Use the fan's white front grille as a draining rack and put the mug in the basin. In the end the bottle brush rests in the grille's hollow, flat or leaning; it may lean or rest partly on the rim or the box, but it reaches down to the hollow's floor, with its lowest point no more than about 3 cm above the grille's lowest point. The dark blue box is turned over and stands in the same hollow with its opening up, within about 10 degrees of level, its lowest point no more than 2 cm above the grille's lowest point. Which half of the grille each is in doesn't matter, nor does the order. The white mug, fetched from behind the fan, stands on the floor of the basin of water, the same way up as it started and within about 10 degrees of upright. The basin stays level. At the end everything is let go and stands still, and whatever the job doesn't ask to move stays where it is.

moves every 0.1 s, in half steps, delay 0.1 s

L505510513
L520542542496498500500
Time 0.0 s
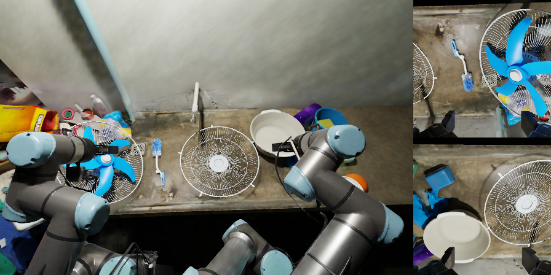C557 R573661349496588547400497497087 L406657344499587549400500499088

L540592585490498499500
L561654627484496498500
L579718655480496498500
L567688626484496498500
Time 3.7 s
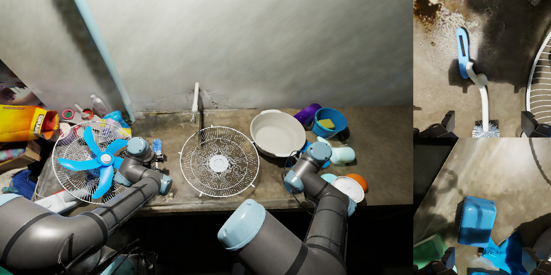C557 R613731352520597516444498583087 L428745376498597525400500492088

R515568473496530498500
R508538485498518498500
R505520490498508498500
R502510496
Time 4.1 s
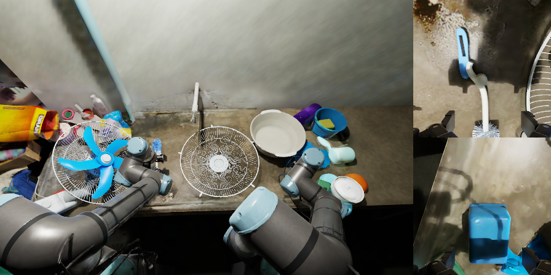C557 R616741349523597511457500590087 L428745376498597525400500492088

R500506498
hold
hold
hold
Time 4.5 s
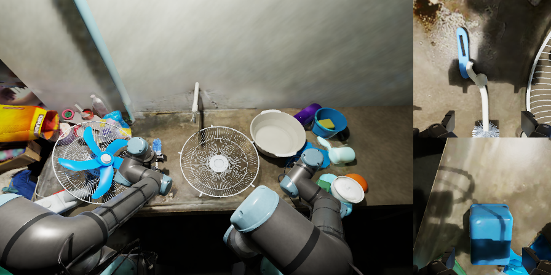C557 R616742348524597511458500591087 L428745376498597526400500492088

hold
R499506506 L500504500500498500460
R499510512500498500500 L502508502500498500460
R501518514 L504510502500496500460
R505526513 L504512502
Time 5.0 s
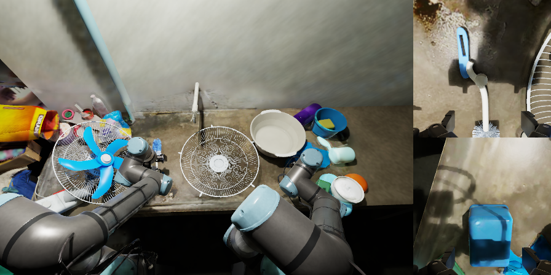C557 R616743349524597510458500591087 L428746376497597526400500492081

R507530511 L504520504500496500460
R509534509 L501526506500498500472
R509538507 L499534506500498500484
R510540505 L499538508500500500484
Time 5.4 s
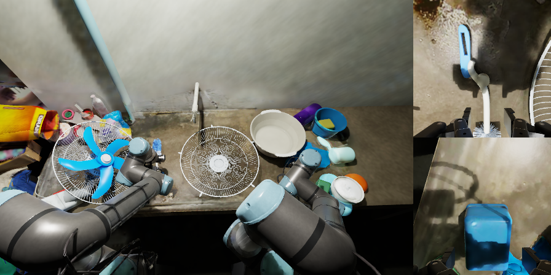C557 R616746350524597511457500591087 L428748377497597526400500490042

R510540505 L497540508
R510540505 L497540508
R510536503 L497540508
R508530503 L499540508
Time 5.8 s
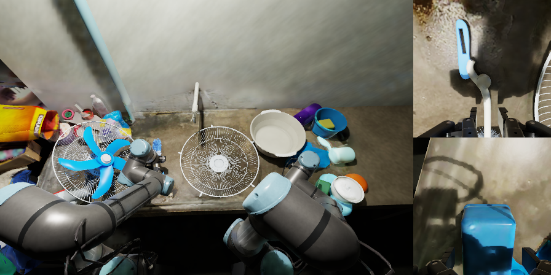C557 R617751351524597511457500590087 L428752378497597526400500490032

R506522503 L499534508
R506518503 L499530506
R504514502500500502460 L498524504
R504510500500500502460 L498518504
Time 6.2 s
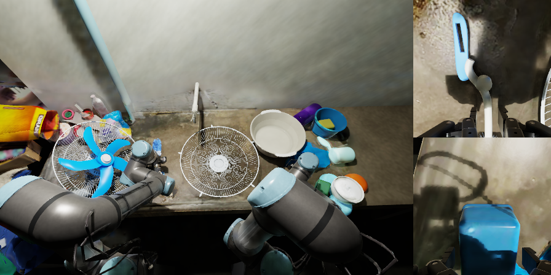C557 R618754351524597511457500590087 L428756379497597526400500490032

R502508500500500500460 L498514502500500500468
R502504500 L498512502500500500468
R502502502502500500460 L498508500500500500468
R502500500500500500460 L498506500
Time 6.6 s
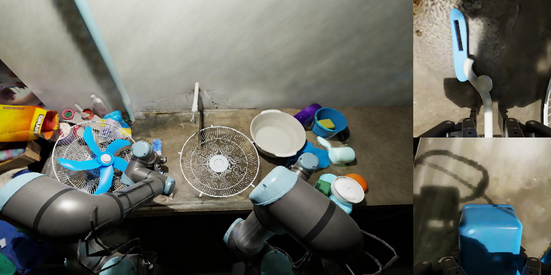C557 R618755351524597511457500590068 L428758379497597526400500490025

R500502500500500500460 L500504498500500500482
R500502500500500500460 L500504498500500500489
R500490500 L500502498500500500489
R500480500 L498502498498500500489
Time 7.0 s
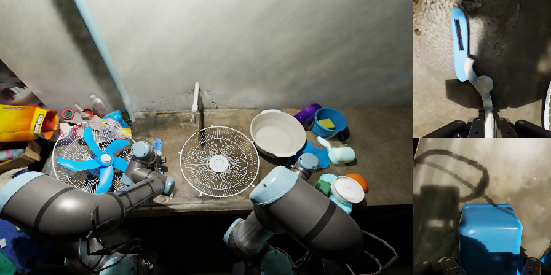C557 R619755351524597511457500590068 L428758380497596526400500490011

R500470500 L498492498
R502460500 L498482498
R502456502 L500470498
R502454500 L500460500
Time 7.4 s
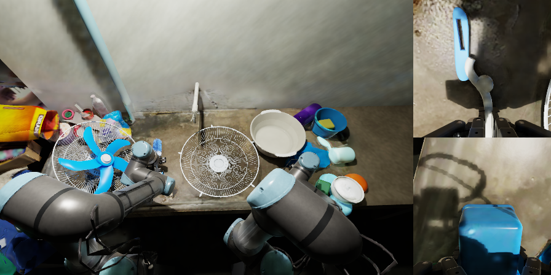C557 R618753351524597511457500590068 L428758379497597525400500490011

R502454500 L500456500
R502452500 L500454500
R502452502 L500452500
R502452502 L500452500
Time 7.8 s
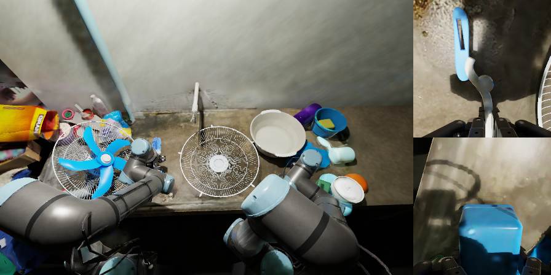C557 R618748351524597511457500590068 L428753379497597525400500490011

R502452502 L500452500
R502454502 L500452500
R502454502 L500452500
R502454500 L500452500
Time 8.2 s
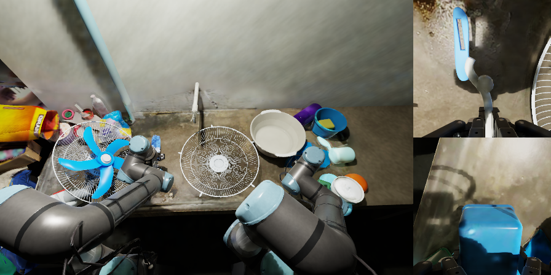C557 R618742351524597511457500590068 L428748379497597525400500490011

R502452500 L500454500
R502452500 L500454500
R502452500 L500454500
R502452502 L500452500
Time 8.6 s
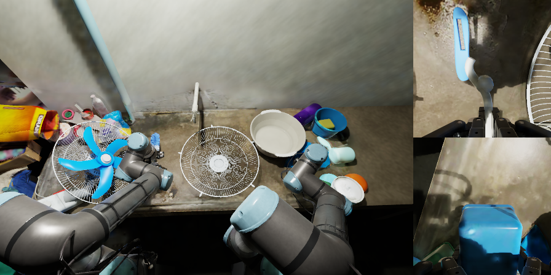C557 R618737351524597511457500590068 L428742379497597525400500490011

R502452502 L500452500
R502452502 L500452500
R502464500 L500460500
R502474500 L500470500
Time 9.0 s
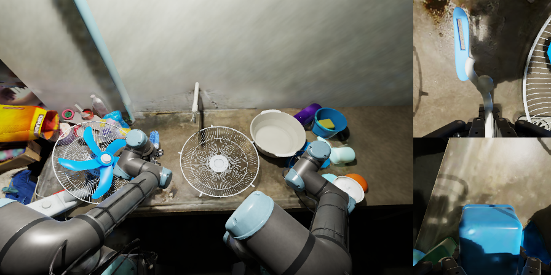C557 R618732351524597511457500590068 L428737379497597525400500490011

R502484500 L500478500
R502490500 L500484500
R502492500 L500486500
R502494500 L500488500
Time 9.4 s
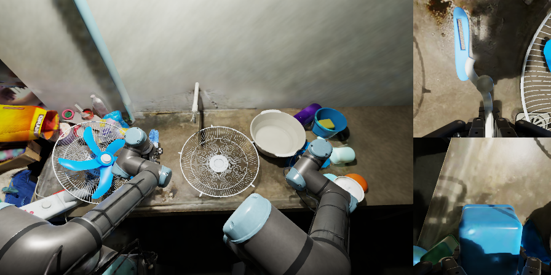C557 R618730351524597511457500590068 L428734379497597525400500490011

L500488500
L500488500
L500488500
L500490500
